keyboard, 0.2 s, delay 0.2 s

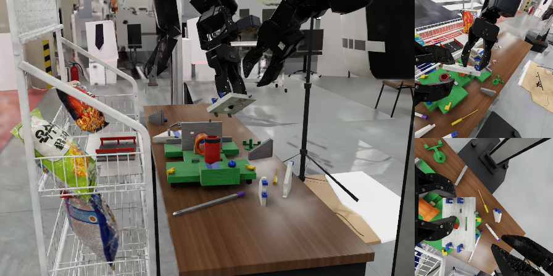R 75 257 1153, 23 86 -45, -61 -23 -76, 44. L 111 170 1060, -32 74 59, 66 62 -42, 31. Camera 438, 0 29 96, 100 0 0

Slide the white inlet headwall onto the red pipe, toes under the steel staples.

R> a3 r1 s9 k1 q4 l1 x21 L> x1
